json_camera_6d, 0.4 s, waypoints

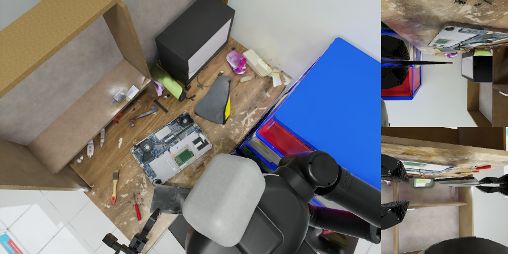R 172 259 933, -94 -32 9, 0 -29 -96, 29. L -136 349 932, 50 -83 25, 1 -29 -96, 6. Camera 1092, 0 -29 -96
{"right": {"position": [0.172, 0.259, 0.933], "rotation": [-0.331, 0.903, -0.275, 0.003, -0.290, -0.957], "gripper": 0.029}, "left": {"position": [-0.136, 0.349, 0.932], "rotation": [-0.864, -0.485, 0.137, 0.010, -0.287, -0.958], "gripper": 0.006}}

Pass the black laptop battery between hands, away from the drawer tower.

{"right": {"position": [0.172, 0.259, 0.933], "rotation": [-0.332, 0.902, -0.275, 0.004, -0.291, -0.957], "gripper": 0.030}, "left": {"position": [-0.131, 0.408, 0.938], "rotation": [-0.999, -0.042, 0.004, 0.008, -0.290, -0.957], "gripper": 0.000}}
